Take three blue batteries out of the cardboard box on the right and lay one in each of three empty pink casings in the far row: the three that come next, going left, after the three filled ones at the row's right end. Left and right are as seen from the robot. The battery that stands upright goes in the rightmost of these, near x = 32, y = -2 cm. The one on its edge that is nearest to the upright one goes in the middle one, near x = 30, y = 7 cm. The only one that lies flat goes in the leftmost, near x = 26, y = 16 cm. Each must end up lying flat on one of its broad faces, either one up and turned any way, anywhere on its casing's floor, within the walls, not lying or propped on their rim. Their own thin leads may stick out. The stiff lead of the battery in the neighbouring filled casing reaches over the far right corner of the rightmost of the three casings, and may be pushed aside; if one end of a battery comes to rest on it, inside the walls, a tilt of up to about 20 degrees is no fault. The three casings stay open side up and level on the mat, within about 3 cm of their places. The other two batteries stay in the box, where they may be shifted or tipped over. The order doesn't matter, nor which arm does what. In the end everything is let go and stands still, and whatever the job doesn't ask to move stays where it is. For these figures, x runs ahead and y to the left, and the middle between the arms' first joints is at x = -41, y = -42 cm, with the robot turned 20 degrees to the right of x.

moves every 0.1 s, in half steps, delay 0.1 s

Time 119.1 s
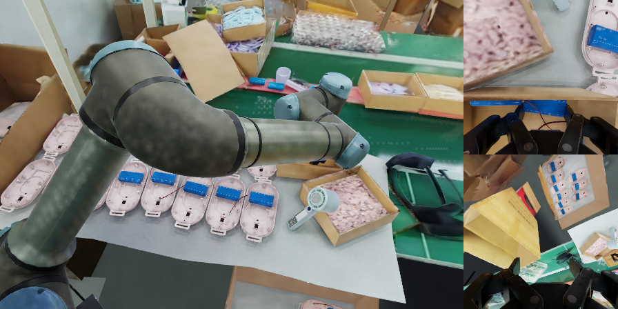C549 R604583228535587534428502569087 L554686398487599498401488506070

L503486503
L503476503
L501466504
L501464504
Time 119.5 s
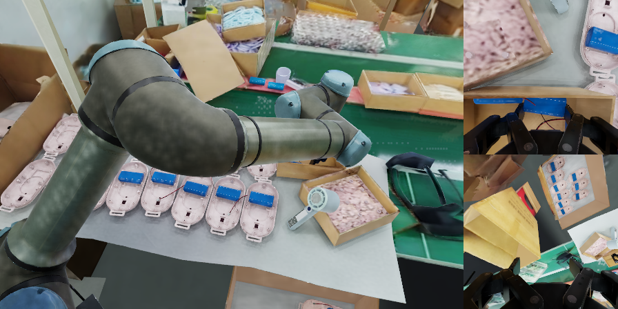C549 R604583228535587534428502569087 L554684398487599498401487506070

L500464506
L501464507
L501466507
L501464507
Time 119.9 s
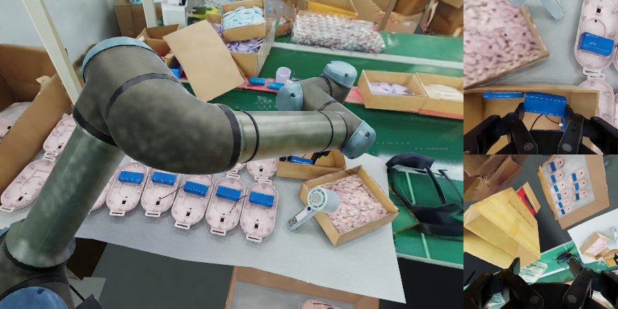C549 R604583228535587534428502569087 L555678399487599498401487506070

L500466506500484500490
L500464506502466499490
L500466506502454499490
L500464506502454499490
